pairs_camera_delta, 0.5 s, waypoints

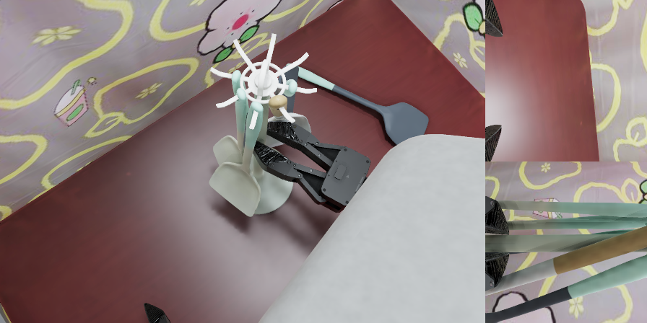R 23 -39 684, -87 -48 11, 49 -83 27, 20. L -204 251 752, -38 -50 78, 89 -43 16, 92. Camera 874, 0 -29 -96

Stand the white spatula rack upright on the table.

R: position x=+1 y=+0 z=+3 rotation rx=+0.0 ry=+0.6 rz=+0.0 grip=-20
